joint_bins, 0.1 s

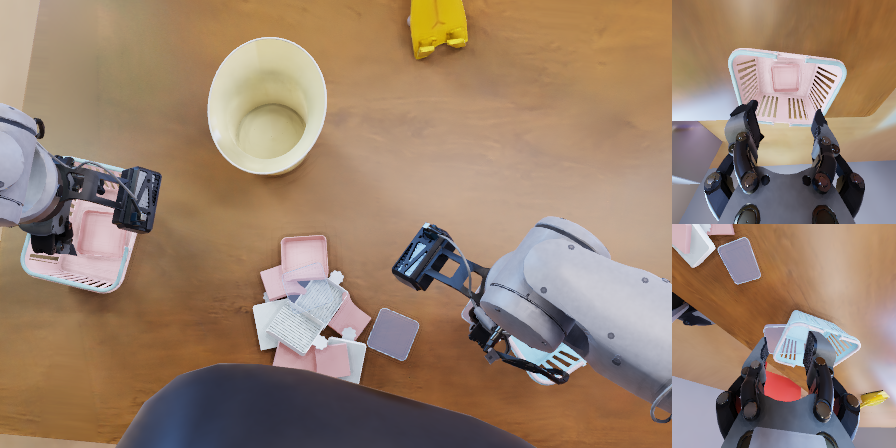R joints -1 -48 -18 -111 -16 2 72, 318 -141 128, -2 0 -100, 95 -31 -2, 51. L joints -8 -10 34 -117 40 -33 -51, 272 365 128, 0 0 -100, -98 -18 0, 69. Camera 195 12 1055, 17 6 -98, 30 -95 0

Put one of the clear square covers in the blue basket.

129 135 128 129 131 130 128 74 128 128 128 128 128 128 128 146
